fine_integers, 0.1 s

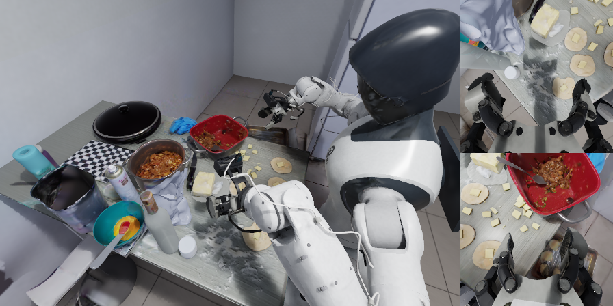R 416 -229 423, 67 42 -62, 59 -80 9, 87. L 392 277 504, 58 -34 -74, -65 -75 -16, 120. Camera 265 591 1045, 25 -65 -71, -93 -36 0
41621,-22907,42330,-25104,-8899,-12636,8675,39208,27703,50366,26237,-10668,10827,12020

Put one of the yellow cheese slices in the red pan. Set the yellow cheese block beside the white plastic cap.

40806,-20784,40969,-25249,-9976,-11496,8074,40419,24398,49487,26213,-11886,10048,12020
